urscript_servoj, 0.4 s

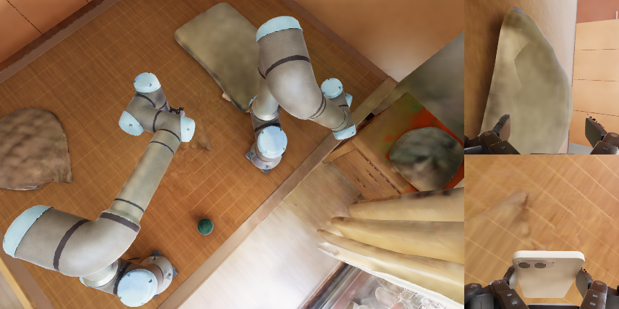R joints 205 -67 87 -98 -97 -94, -339 114 152, 21 -13 -97, 49 -84 22, 72. L joints 142 -91 140 -79 -51 -69, -169 639 117, -92 -14 -37, -37 -6 93, 87. Camera 77 40 1141, -17 18 -97, 73 68 0
servoj([3.5848, -1.1739, 1.5186, -1.7131, -1.6972, -1.6413]) # right
rq_move(47) # right
servoj([2.4822, -1.5926, 2.4430, -1.3721, -0.8832, -1.2116]) # left
rq_move(2) # left

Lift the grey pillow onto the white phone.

rq_move(166) # right
servoj([2.4606, -1.3883, 2.4990, -1.6230, -0.9021, -1.2256]) # left
